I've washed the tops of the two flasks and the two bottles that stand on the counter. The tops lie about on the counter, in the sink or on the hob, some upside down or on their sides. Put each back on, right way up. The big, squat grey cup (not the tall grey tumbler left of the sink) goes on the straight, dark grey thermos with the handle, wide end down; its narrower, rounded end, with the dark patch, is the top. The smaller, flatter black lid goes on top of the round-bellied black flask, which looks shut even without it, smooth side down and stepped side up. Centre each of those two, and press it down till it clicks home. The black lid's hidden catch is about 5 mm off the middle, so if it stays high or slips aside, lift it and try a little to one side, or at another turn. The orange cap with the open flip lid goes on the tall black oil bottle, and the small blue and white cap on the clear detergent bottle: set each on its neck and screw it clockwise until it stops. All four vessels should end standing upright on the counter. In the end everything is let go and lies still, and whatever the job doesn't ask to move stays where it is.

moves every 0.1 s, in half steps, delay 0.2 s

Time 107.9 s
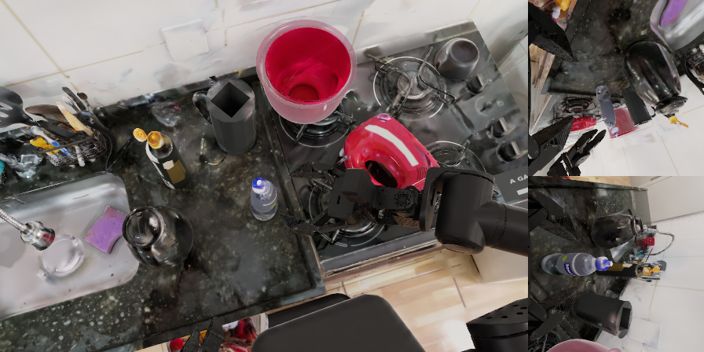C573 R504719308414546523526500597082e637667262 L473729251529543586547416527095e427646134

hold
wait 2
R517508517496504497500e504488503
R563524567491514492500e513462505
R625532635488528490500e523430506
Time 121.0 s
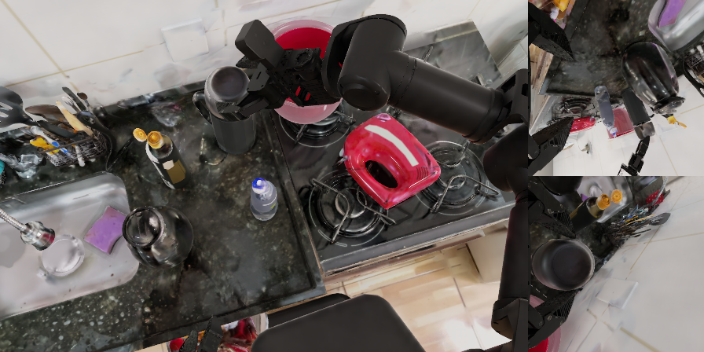C573 R475701360432566531542500591090e592650304 L473729251528543586547416526095e429646133

R512538490495500493490
R514544488493500493490
R515546486493500493490
R517550487493500493490
R515548486493500493490
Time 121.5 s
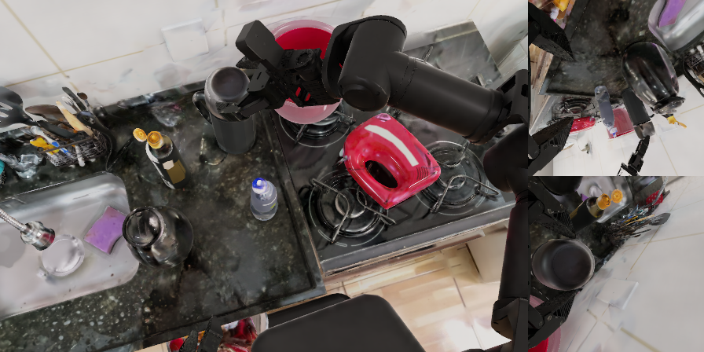C573 R476702360432567531542500591090e592650304 L473729251528543586547416526095e429646133

R515548485493500493490
R515548485494500491490
R517548485494500491490
R515546486493500493490
R515544486493500493490
R512532490495500493490
R507522493497500495490
R507520493
R505514497498500498490
R502508498
R502508498
R502510498
R503510496
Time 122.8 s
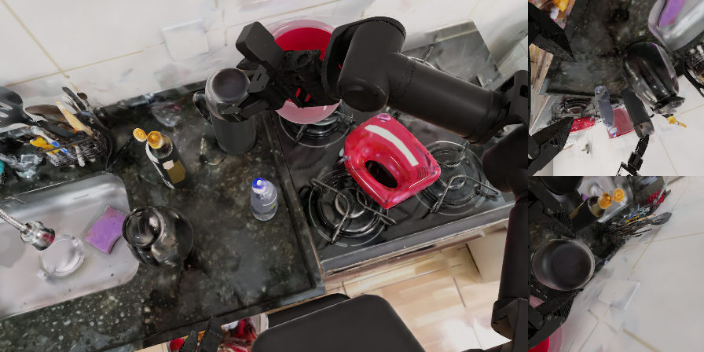C573 R475702360432566531542500591090e592650304 L473729251528543586547416526095e429646133

R503510496
R503510496
R503510496
R503510496
R503508496
R503508496
R503508496
R503508496
R503508496
R503508496
R502506498500500500490
R500502500
R498496502502500500490
R498490502
R497488504502500502490
R495486503
R495486503
R495486505
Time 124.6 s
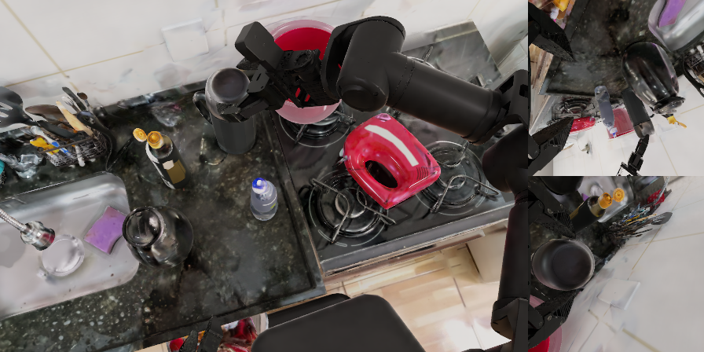C573 R475702360432567531542500591090e591650304 L473729251528543586547416526095e429646133

R495486503
R495486503
R495486503
R495486503
R495488503
R495488503
R497490504
R498494502
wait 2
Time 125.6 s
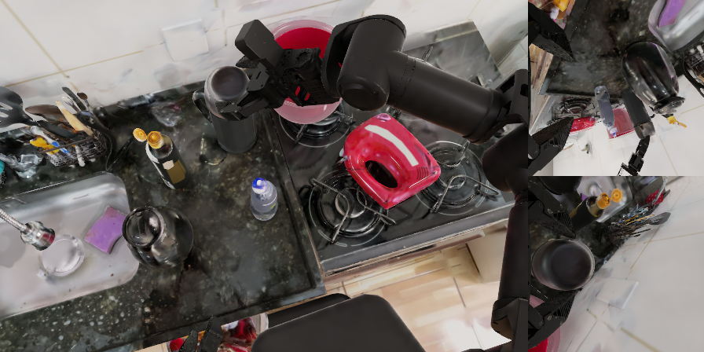C573 R475701360432566531542500591090e591650304 L473729251528543586547416526095e429646133

hold
R500502500
R502504498
R503508496
R505512497
R504514499498500498490
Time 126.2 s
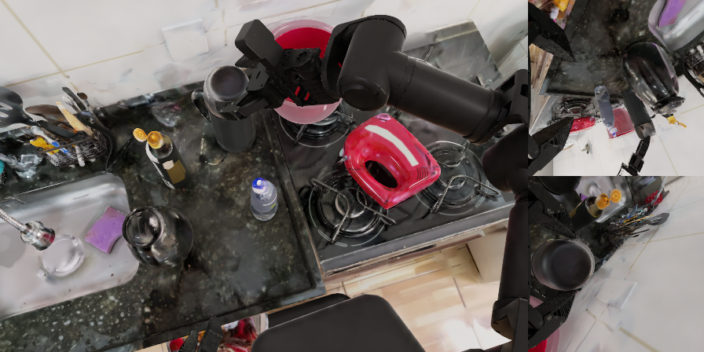C573 R475701360431566531542500591090e592650304 L473729251528543586547416526095e429646133

R506514499
R506516499
R505516497499500496490
R505518495
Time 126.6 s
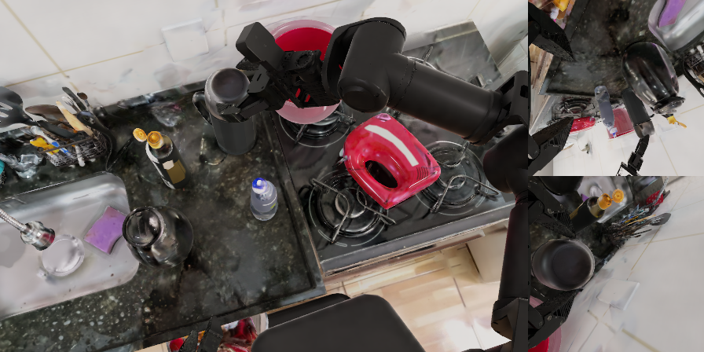C573 R475702360431566531542500591090e592651304 L473729251528543586547416526095e429646133

R507518495
R507518497
R507516497
R504512499
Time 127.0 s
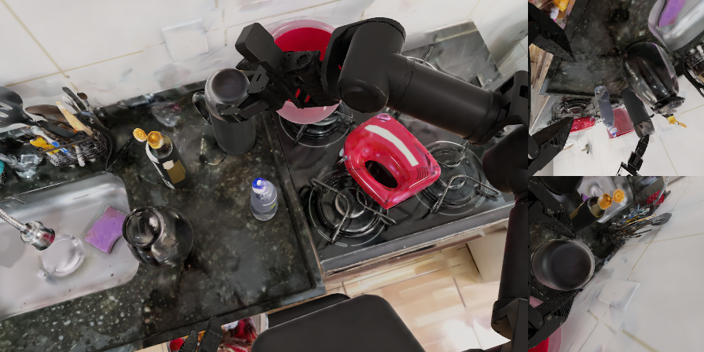C573 R475702360432566531541500591090e592651304 L473729251528543586547416526095e429646133

R504506501
R504508501
R504508501
R504508499
R504508499
R504508499
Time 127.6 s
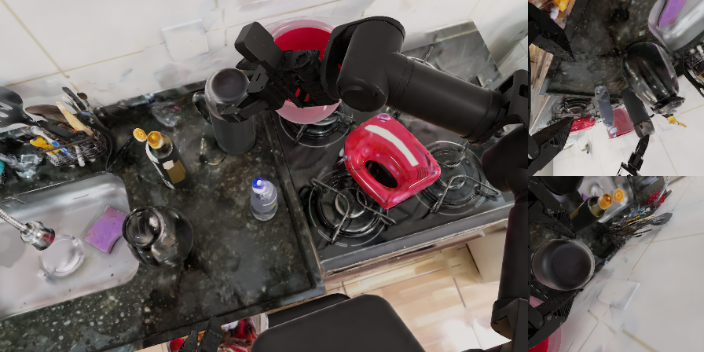C573 R475702360432567531541500591090e591650304 L473729251528543586547416526095e429646133

R502508498
R502508500
R502506500
R502506498
R502506498
R502506498
R502506498
R502506498
R502504498
R502504498
R502504498
R502504498
R502504498
R502504500
R502504500
R502504498500500500514
R502504498500500500506
R502504500500500500505
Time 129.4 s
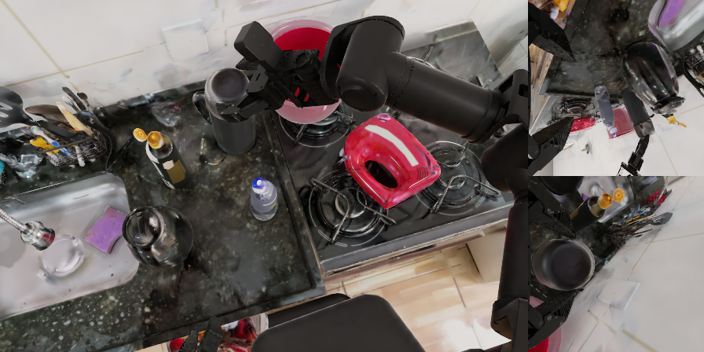C573 R475702360432567531542500591090e591650304 L473729251528543586547416526095e429646133

R498496502
R495488503
R495490503
R498492502
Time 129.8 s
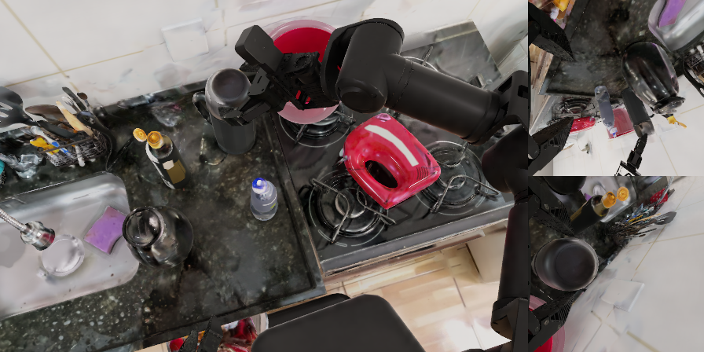C573 R476704359433568531542500591095e591651304 L473729251528543586547416526095e429646133

R502484500
R504474499
R503478496
R507478497
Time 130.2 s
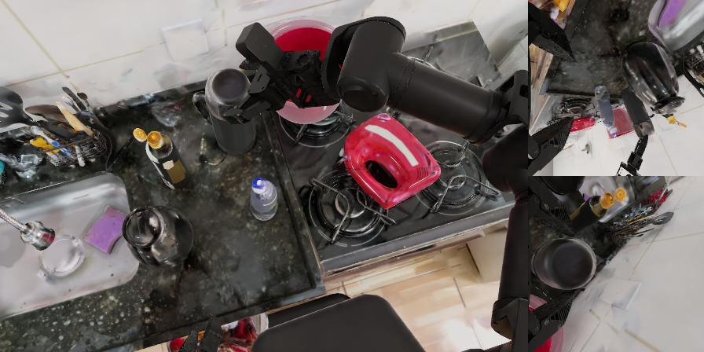C573 R476702359433567531542500591095e592650304 L473729251528543586547416526095e429646133

R511478494
R513470494
R513470494
R516472493
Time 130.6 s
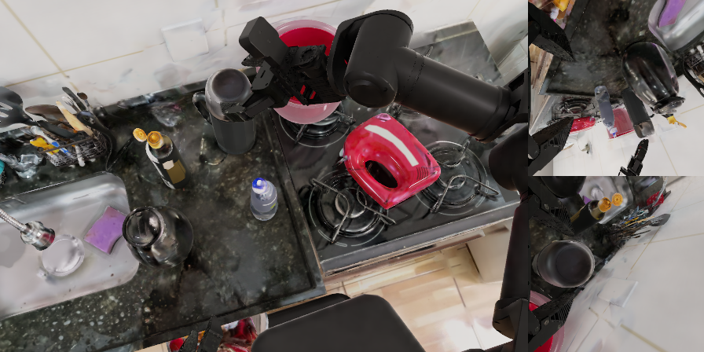C573 R478698359432567531542500591095e593648303 L473729251528543586547416526095e429646133

R520476492
R520478490
R522478492
R513484494
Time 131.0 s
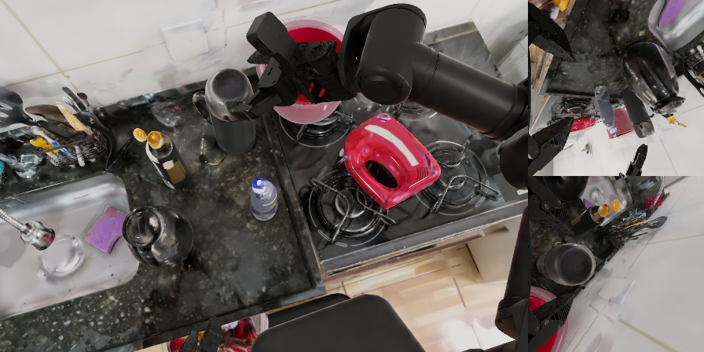C573 R481693357432567531542500591095e597646303 L473729251528543586547416526095e429646133

R515486495
R518484489
R513486494
R504492499
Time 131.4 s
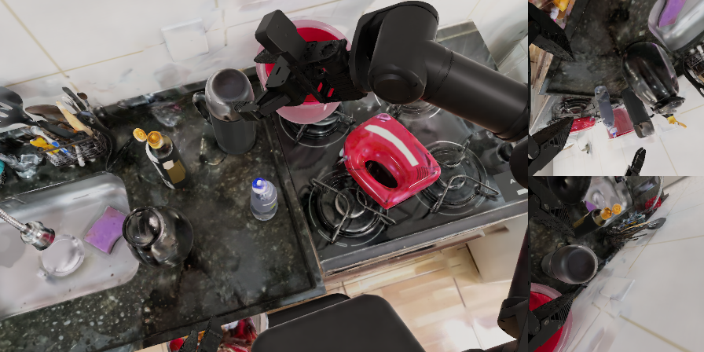C573 R484690355432567531542500591095e599645302 L473729251528543586547416526095e429646133

hold
hold
hold
hold
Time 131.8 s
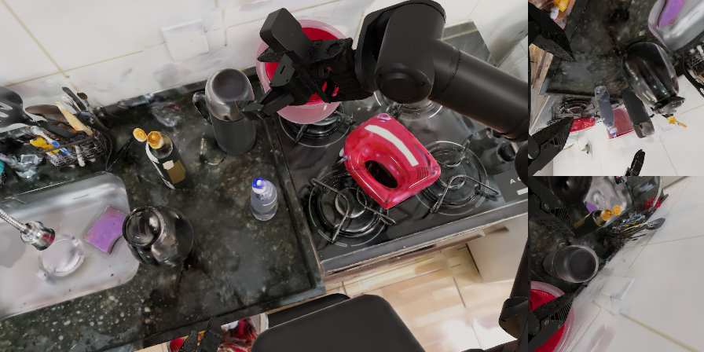C573 R485689355432567531542500591095e601644301 L473729251528543586547416526095e429646133

hold
hold
hold
hold
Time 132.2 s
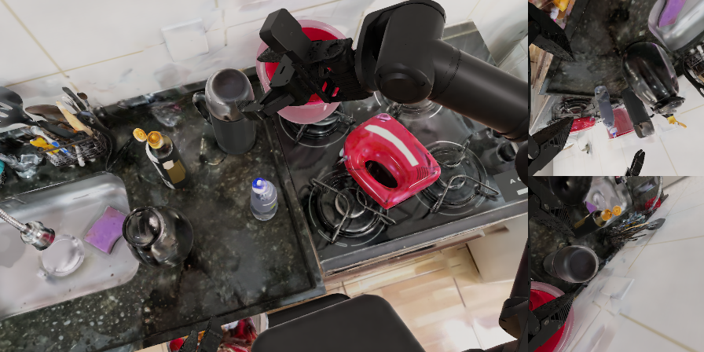C573 R485689355432567531542500591095e601644301 L473729251528543586547416526095e429646133

hold
hold
hold
hold
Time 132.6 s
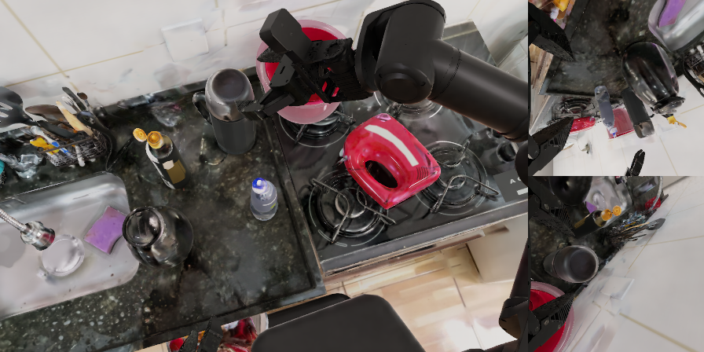C573 R485689355432567531542500591095e601644301 L473729251528543586547416526095e429646133

hold
hold
hold
hold
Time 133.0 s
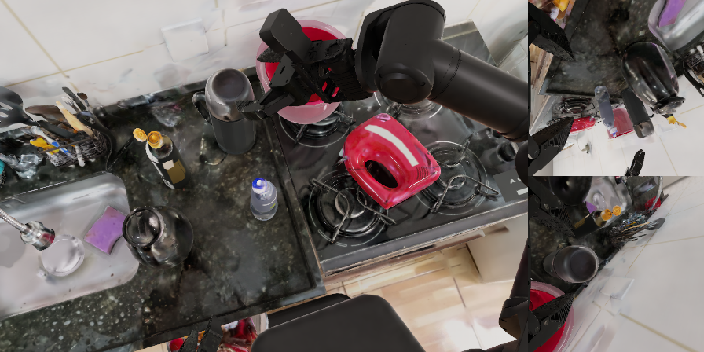C573 R485689355432567531542500591095e601644301 L473729251528543586547416526095e429646133

done
